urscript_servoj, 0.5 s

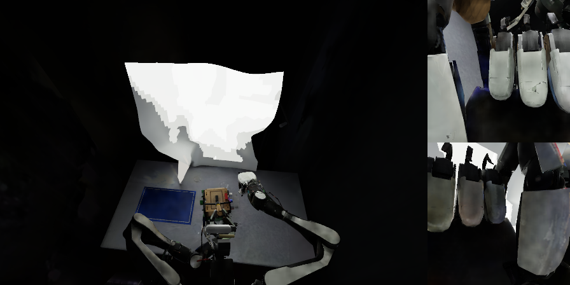R joints -6 -51 44 -66 -42 17, 450 -151 188, 4 63 -77, -100 6 1, 0, tips 44 85 65, 46 59 70, 26 76 6, 41 75 -7, 54 72 -21. L joints 48 -78 20 149 59 52, 306 -24 250, 88 7 -46, 11 -99 6, 18, tips 44 -93 68, 44 -48 68, 25 -71 7, 30 -78 -18, 50 -69 -22. Camera -42 23 1209, 64 -3 -77, -3 -100 1
servoj([-0.1023, -0.8914, 0.7737, -1.1512, -0.7326, 0.3008]) # right
rq_move(255) # right
set_thumb([0.044, 0.085, 0.065]) # right
set_index([0.046, 0.059, 0.070]) # right
set_middle([0.026, 0.076, 0.006]) # right
set_ring([0.041, 0.075, -0.007]) # right
set_little([0.054, 0.072, -0.021]) # right
servoj([0.8291, -1.3527, 0.3424, 2.5942, 1.0326, 0.9026]) # left
rq_move(207) # left
set_thumb([0.044, -0.093, 0.068]) # left
set_index([0.044, -0.048, 0.068]) # left
set_middle([0.025, -0.071, 0.007]) # left
set_ring([0.030, -0.078, -0.018]) # left
set_little([0.050, -0.069, -0.022]) # left

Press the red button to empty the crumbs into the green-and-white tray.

servoj([-0.1061, -0.7807, 0.8722, -1.1335, -0.6875, 0.3016]) # right
servoj([0.8239, -1.3449, 0.3421, 2.5860, 1.0313, 0.9018]) # left
rq_move(255) # left
set_thumb([0.043, -0.093, 0.068]) # left
